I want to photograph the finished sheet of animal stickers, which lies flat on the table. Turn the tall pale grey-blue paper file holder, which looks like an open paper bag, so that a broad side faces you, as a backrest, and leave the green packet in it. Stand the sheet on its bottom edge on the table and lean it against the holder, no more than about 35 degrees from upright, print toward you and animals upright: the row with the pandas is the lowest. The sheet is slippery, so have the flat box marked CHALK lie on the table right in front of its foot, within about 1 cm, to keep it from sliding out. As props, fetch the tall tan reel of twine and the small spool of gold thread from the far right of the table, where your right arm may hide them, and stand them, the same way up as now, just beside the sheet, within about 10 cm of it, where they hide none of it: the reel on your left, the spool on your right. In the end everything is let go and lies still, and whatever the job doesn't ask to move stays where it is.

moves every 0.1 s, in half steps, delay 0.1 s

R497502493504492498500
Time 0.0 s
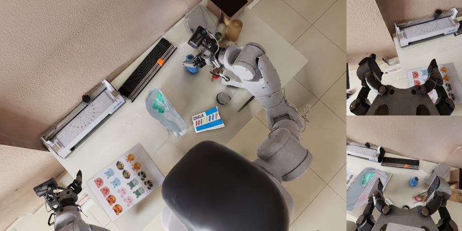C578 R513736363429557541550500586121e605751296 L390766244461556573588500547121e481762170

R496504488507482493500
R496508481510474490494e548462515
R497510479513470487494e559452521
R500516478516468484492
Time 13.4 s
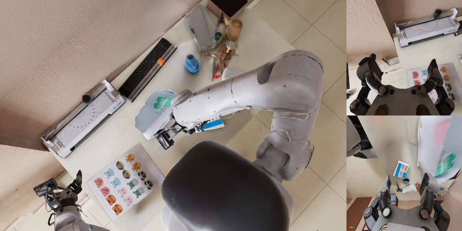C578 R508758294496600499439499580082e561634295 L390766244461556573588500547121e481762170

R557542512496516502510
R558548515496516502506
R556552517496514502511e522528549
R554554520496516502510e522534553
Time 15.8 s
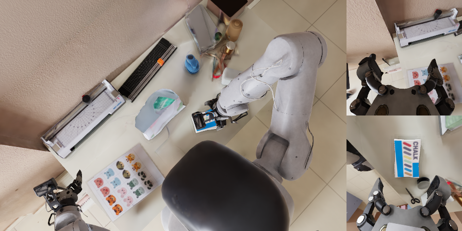C578 R541792308486599495469500595120e572654320 L390766244461556573588500547121e481762170

hold
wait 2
R493530503
R487552501500498500500
R489556495497496501500
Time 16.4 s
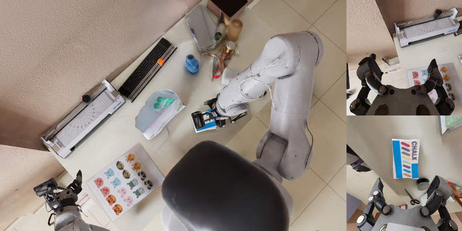C578 R539797309486599496468500595120e571658322 L390766244461556573588500547121e481762170

R496532495
R497526498
R494528498
R495528497
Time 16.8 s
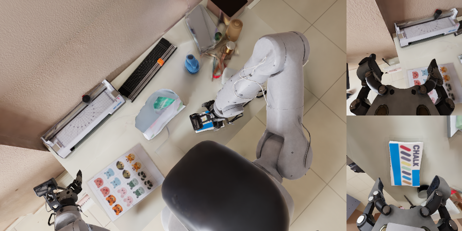C578 R538803309486599495467500595120e567665325 L390766244461556573588500547121e481762170

R496522495
R495518497
R497516498
R497514498
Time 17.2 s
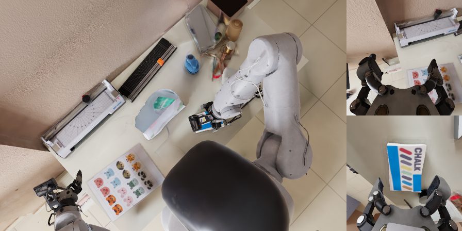C578 R538807309486599495467500595120e565669327 L390766244461556573588500547121e481762170

R497512498
R497512498
R496512499
R498506499500498500460
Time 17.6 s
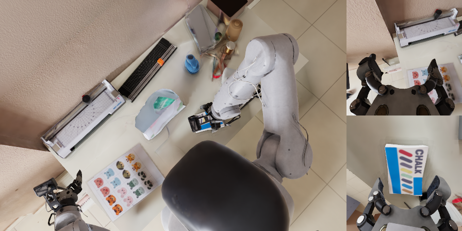C578 R537810308486599494467501595120e565672327 L390766244461556573588500547121e481762170

R498502499500498500460e508504503
R498500499500500500460e508504503
R498500499500502500468
R500500500500500500468
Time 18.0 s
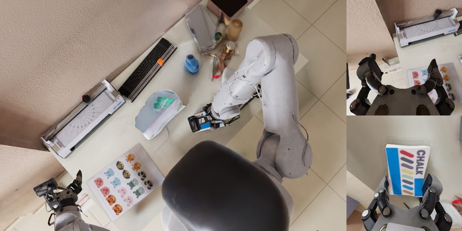C578 R537810308486599495467500594093e565672328 L390766244461556573588500547121e481762170

R500500500500500500468
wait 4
R498486499
R498470499
R475472480500490500490
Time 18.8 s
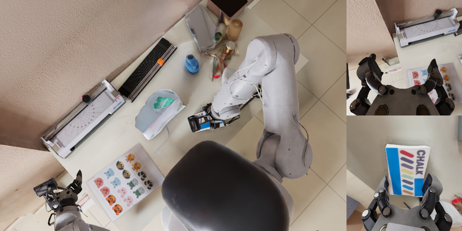C578 R537807308486599495467500594093e564671327 L390766244461556573588500547121e481762170

R452482465500480500490
R449488461500480500490
R453496459500480500490
R448498455500478500490e463514494
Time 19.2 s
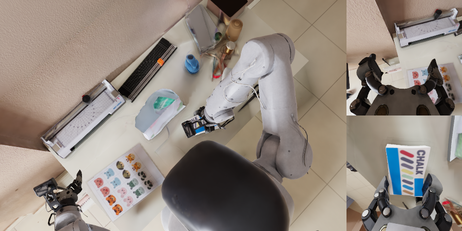C578 R528805301486599493455500590093e559669325 L390766244461556573588500547121e481762170

R442500453500476500490e460516495
R460500470500484500490
R463500470498484499490
R456500465498482499490
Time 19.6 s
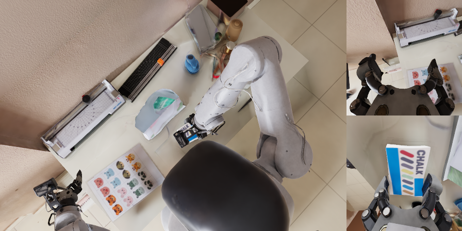C578 R519805294488599491444500583093e552671324 L390766244461556573588500547121e481762170

R450498463500480500490
R461500469500484500490
R470508477500488500490e479518495
R478514483500492500490e484522499
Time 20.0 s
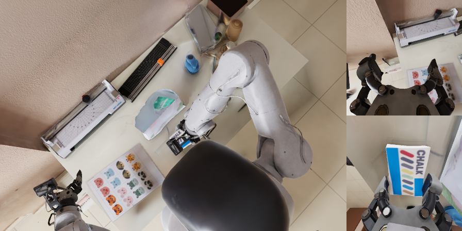C578 R510805288489599490435500576093e545673321 L390766244461556573588500547121e481762170

R482514483500494500490
R486510488500494500490
R488508492500494500490
R491508492
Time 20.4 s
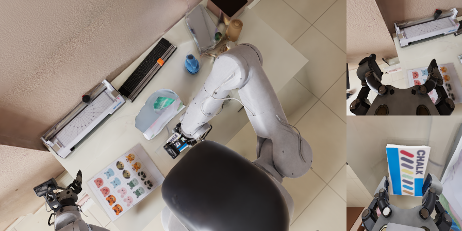C578 R507807286489599489432500574093e542676321 L390766244461556573588500547121e481762170

R491506492500496500490
R491506492
R492506494501496498490
R495506494
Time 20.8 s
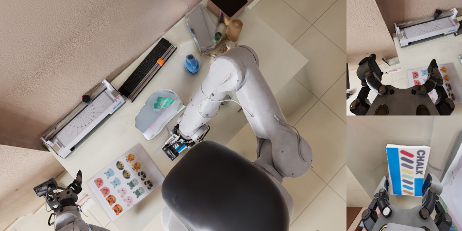C578 R506809285489599489431500572093e540677320 L390766244461556573588500547121e481762170

R495502497
hold
hold
hold
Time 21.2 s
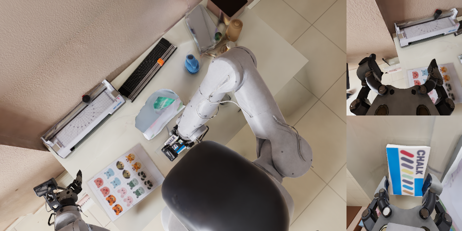C578 R505809284490599489430500572093e539678320 L390766244461556573588500547121e481762170

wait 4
R500498500
R500498500500500500514
R500498500500500500507
R503478502500500500517
R507460504500500500510
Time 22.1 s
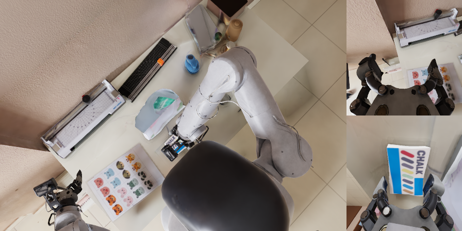C578 R506808284490599489430501572103e541675320 L390766244461556573588500547121e481762170

R506434509499500502507
R509414511
R502442511
R498480506e524492507
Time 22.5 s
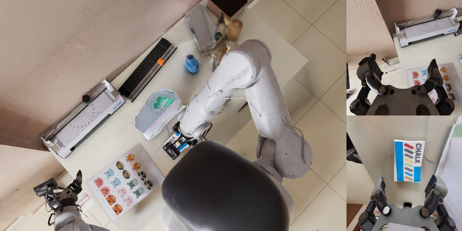C578 R507795286489599489430501571110e547667320 L390766244461556573588500547121e481762170

R502498501e512506508
R501500496
hold
hold
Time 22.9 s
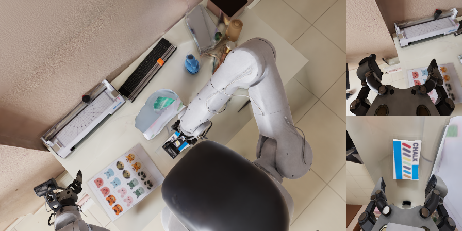C578 R507794286489599489430500572110e549666320 L390766244461556573588500547121e481762170

hold
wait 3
R516492518502510501500 L510510485498496492500
R532486534502518504500 L522522471500492483500
R544480549502524504500 L527530460499490477500
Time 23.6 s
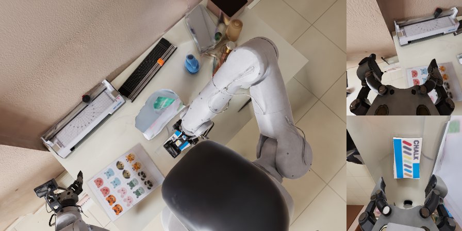C578 R510793289488599490434499575110e554665321 L392768241463559572587495549121e482762168

R548478554502528504500 L530532455497490476500e518496456
R540478551501526506500e589488515 L526528458499490480500e512492447
R541478550501526506500e594492511 L529532457496492481500
R544478552501528506500 L530532455496490478500
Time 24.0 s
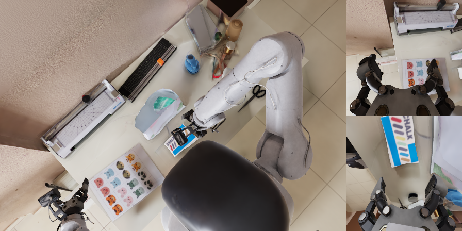C578 R519789299484598493449497586110e569661323 L398775233468565569582482555121e486761161

R542480548502526504500 L527528460497490479500e509488451
R540480551501526506500 L527528460497490479500e508482438
R542478555501528506500 L531534454496490478500
R540480551501526506500 L529532457497490479500
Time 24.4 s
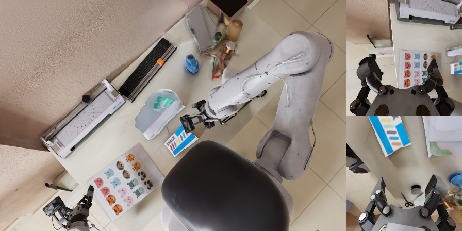C578 R529786309480598498466495594110e585659322 L404781225474571566573470561121e489758152

R536480551501526506500e578494478 L528530459497490479500e509480451
R538478557502528504500e575494476 L529530457497490476500e504474437
R532480556501526506500 L530534455496492478500
R530480562503526507500 L529534457496490478500
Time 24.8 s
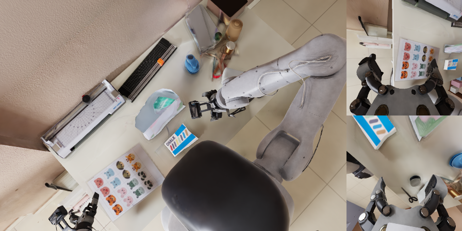C578 R536782319477597501483495598110e598657317 L410787217482575563563460566121e491755144

R533480566504528505500 L530534455497488476500e509474455
R530482562502526504500 L527530460497490479500e501468445
R528484562502526504500 L528538463495492479500
R529484568504528505500 L528540473497492476500
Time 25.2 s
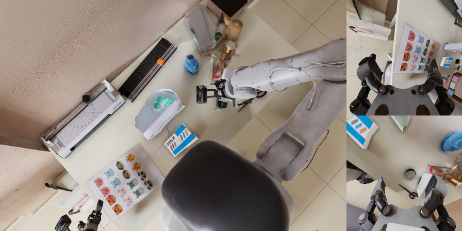C578 R543779331475597507502494600110e605655313 L416793209489579561551452571121e493751137

R526484561504524505500 L525536478497492479500e496476466
R525484563502524504500 L517530482498492484500e489472459
R525484570502528504500 L520534485497496486500
R522486568502526504500 L518530491497494486500
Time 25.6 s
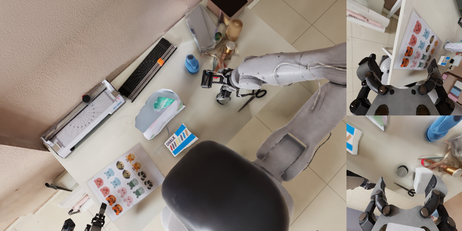C578 R548776343474596513521493598110e608654310 L420800205496580560540447574121e492747132

R521486565502524504500 L516530494497494486500e487484479
R523486569502526504500 L517532497500494486500e481482475
R523488566502524504500 L514534493497496486500
R523488566502524504500 L515534496497496486500
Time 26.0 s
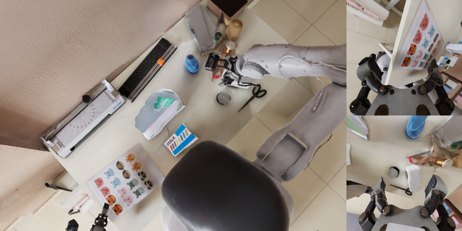C578 R552774356474595518537493592110e610655310 L423806204501581559532444576121e490746130

R525488570501528506500 L514532500498494484500
R523490566502526504500 L513530502499494487500e486494493
R525492563502524504500e498508506 L514530505499494487500e482492490
R527492567502526504500e497510508 L516536498498494484500
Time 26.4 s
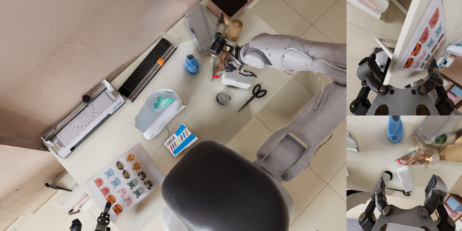C578 R557772369475594523554494584110e611657311 L426812205506581558523442578121e488746130

R527494560502524504500 L514532500499496487500
R527496560502524504500 L507516500499498494500
R534498564501526503500 L503504502
R534498564501526503500 Le489490488
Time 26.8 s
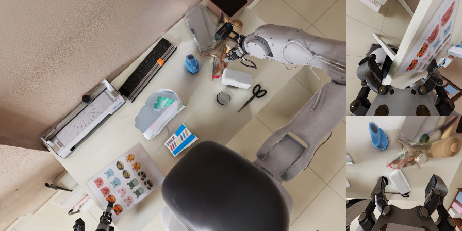C578 R563770381477593528568495573110e611660313 L427816205510581558518441579121e487745130

R535500562502526504500 Le487488487
R537504564502526504500 L502502497
R537504559501524503500
R538506557502524504500
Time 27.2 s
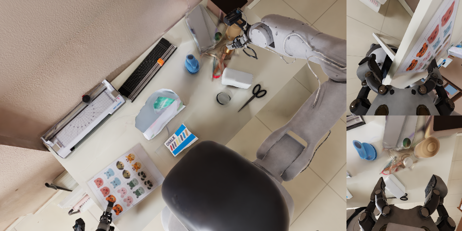C578 R570771393480592533580496560110e612665315 L428816205510581558518441579121e486744129

R540506559502526504500
R537508552499524504500
R524504533501514503500 Le490490490
R521504526502512501500 Le490490490
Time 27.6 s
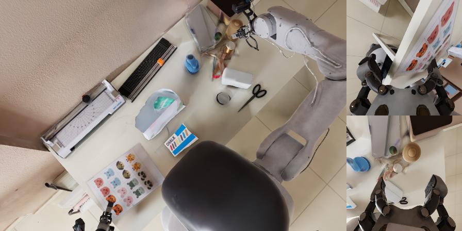C578 R576772403482591537588498547110e613670318 L427816205509580559518441579121e485744129

R521504526501514503500
R521504526499512502500
R517504521500510500500
R514502519502508501500
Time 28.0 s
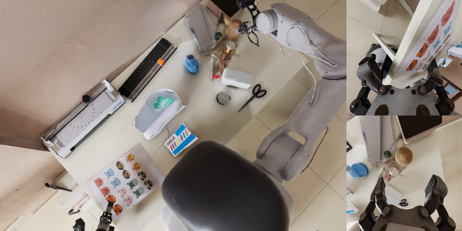C578 R580772408484591538592499540110e612673319 L427816205510581558518441579121e485743128

R512502515500506500500
R511500512500506500500
R509500511500506500500
R509502511499506502500
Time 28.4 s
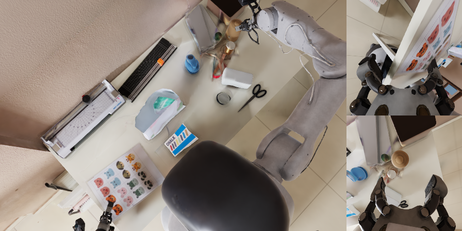C578 R581772410485591539593499537110e612674320 L427816205510581558518441579121e484743128

R509502511499506502500
R509502508
R505500503
hold
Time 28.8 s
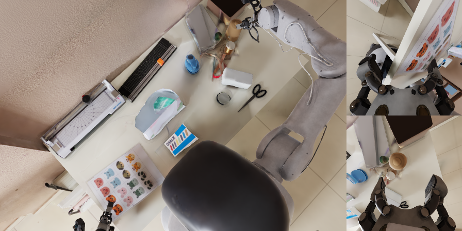C578 R583773412486591539594500534110e611675320 L427816205510581558518441579121e484743128

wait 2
L501506498
L503512499
L503510499
L502510501
